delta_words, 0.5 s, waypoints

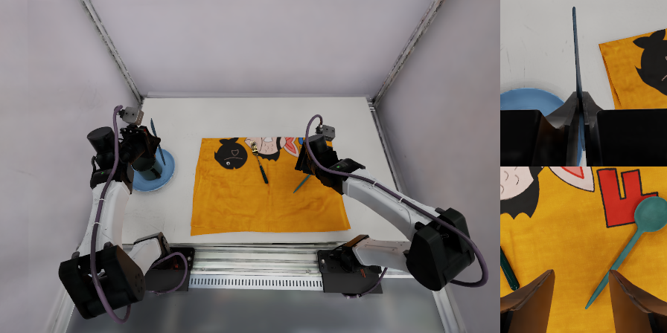R 195 720 420, 0 68 74, 97 17 -16, 45. L -311 629 458, 26 33 91, 97 -8 -25, 4. Camera 850, 0 87 49, 100 0 0

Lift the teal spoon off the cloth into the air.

R right 37 down 12 near 3 tipnear 6 cw 11 tipright 2 close 1 L left 30 down 3 near 5 tipnear 2 tipleft 3 close 4
